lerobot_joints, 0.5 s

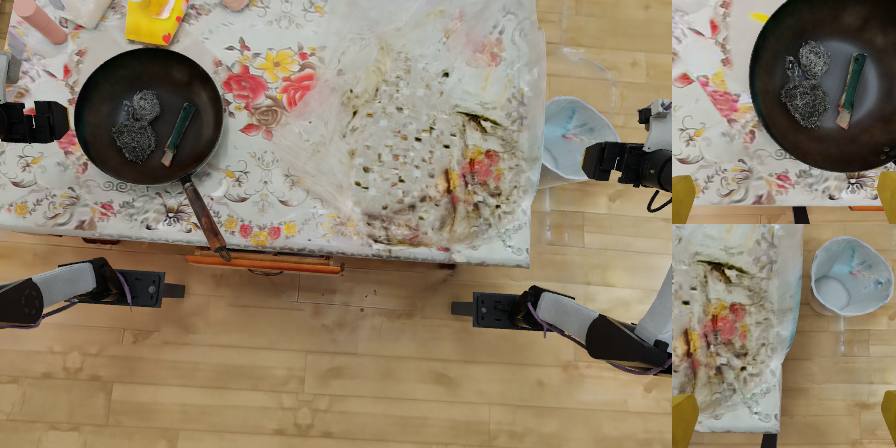R joints -12 77 98 -84 -5 -12, 271 -503 317, 46 0 -89, 2 -100 1, 94. L joints 14 77 97 -83 7 11, 273 506 314, 47 -1 -88, 1 -100 2, 94. Camera -3 1 1036, 17 -3 -98, 6 -100 4
{"right_j1.pos": -12.2, "right_j2.pos": 77.1, "right_j3.pos": 98.2, "right_j4.pos": -84.3, "right_j5.pos": -5.4, "right_j6.pos": -12.2, "right_grip.pos": 100, "left_j1.pos": 13.8, "left_j2.pos": 76.7, "left_j3.pos": 96.8, "left_j4.pos": -83.0, "left_j5.pos": 7.0, "left_j6.pos": 11.2, "left_grip.pos": 100}

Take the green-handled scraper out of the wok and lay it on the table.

{"right_j1.pos": -12.2, "right_j2.pos": 77.1, "right_j3.pos": 98.2, "right_j4.pos": -84.3, "right_j5.pos": -5.4, "right_j6.pos": -12.2, "right_grip.pos": 100, "left_j1.pos": -5.9, "left_j2.pos": 97.7, "left_j3.pos": 89.1, "left_j4.pos": -68.3, "left_j5.pos": 4.8, "left_j6.pos": 6.2, "left_grip.pos": 100}
